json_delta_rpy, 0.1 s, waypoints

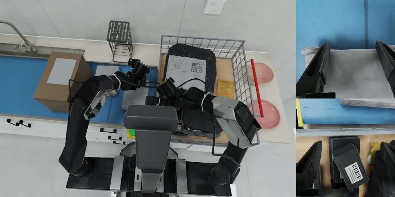R 265 -32 168, 23 39 -89, 97 -4 23, 72. L 439 88 119, 60 -3 -80, -3 -100 2, 59. Camera -41 2 936, 41 3 -91, 6 -100 0

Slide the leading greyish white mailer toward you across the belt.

{"right": {"position": {"x": 15.3, "y": -8.7, "z": 6.3}, "rotation": {"roll": -0.2, "pitch": -1.0, "yaw": -0.1}}, "left": {"position": {"x": -30.7, "y": 3.3, "z": -14.9}, "rotation": {"roll": 1.8, "pitch": 0.8, "yaw": -0.9}, "grip": 0.56}}
